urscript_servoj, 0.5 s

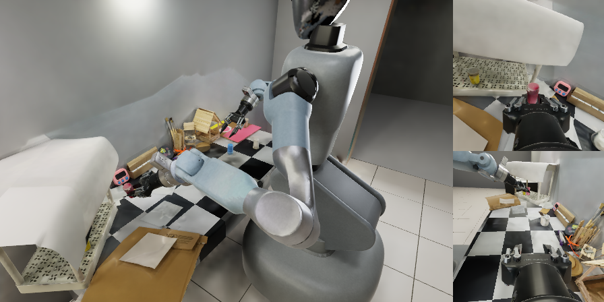R joints -39 40 -3 105 23 -18 -56, 398 -39 127, 8 84 -54, 100 -7 4, 55. L joints 99 -41 -51 -122 -84 11 -38, 427 488 116, 79 28 -55, 48 -84 26, 27. Camera -272 865 731, 50 -68 -53, -81 -59 0
servoj([-0.6857, 0.6923, -0.0527, 1.8347, 0.4086, -0.3114, -0.9838]) # right
rq_move(118) # right
servoj([1.7254, -0.7131, -0.8961, -2.1219, -1.4599, 0.1929, -0.6710]) # left
rq_move(189) # left

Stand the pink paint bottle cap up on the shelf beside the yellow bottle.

servoj([-0.6233, 0.6167, -0.0732, 1.7534, 0.2939, -0.3027, -1.1571]) # right
rq_move(117) # right
servoj([1.4145, -0.7224, -0.6632, -1.8557, -1.2833, 0.1409, -0.9885]) # left
rq_move(220) # left
